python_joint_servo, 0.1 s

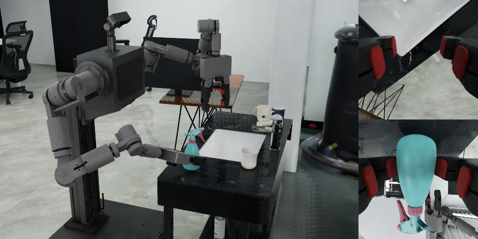R joints 115 -67 51 104 72 -55 -40, 400 -17 59, 21 88 -44, -97 23 1, 56. L joints -157 -60 128 -107 -78 132 -24, 389 433 169, 1 -1 -100, -68 -73 0, 106. Camera 936 -1682 891, -32 88 -34, 94 34 0
right.servo_j([2.015, -1.168, 0.896, 1.817, 1.254, -0.954, -0.695])
right.gripper.move(0.056)
left.servo_j([-2.748, -1.048, 2.240, -1.875, -1.365, 2.309, -0.412])
left.gripper.move(0.106)

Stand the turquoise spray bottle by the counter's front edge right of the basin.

right.servo_j([2.008, -1.161, 0.893, 1.830, 1.245, -0.950, -0.685])
right.gripper.move(0.045)
left.servo_j([-2.743, -1.046, 2.239, -1.889, -1.374, 2.310, -0.424])
